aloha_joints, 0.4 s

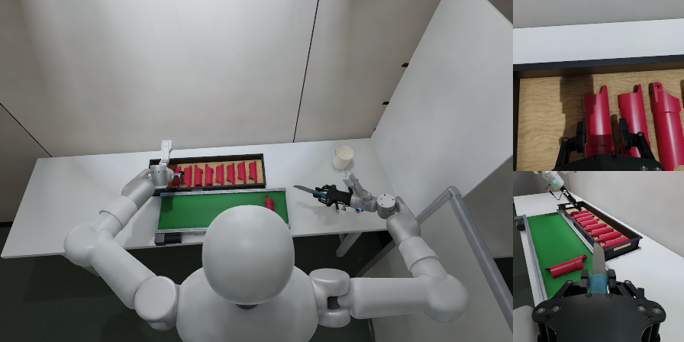R joints 33 89 -53 -93 72 -10 54, 421 -296 181, 45 83 -33, 88 -48 0, 23. L joints -87 50 105 -75 -120 32 29, 618 311 59, 57 -1 -82, 2 -100 3, 43. Camera -149 -12 1237, 54 -4 -84, -5 -100 1
[-1.519, 0.871, 1.840, -1.315, -2.099, 0.552, 0.502, 0.61, 0.569, 1.562, -0.933, -1.628, 1.263, -0.180, 0.936, 0.32]

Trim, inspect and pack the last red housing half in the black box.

[-1.585, 0.896, 1.796, -1.499, -2.241, 0.548, 0.699, 0.60, 0.569, 1.562, -0.933, -1.628, 1.263, -0.180, 0.936, 0.00]
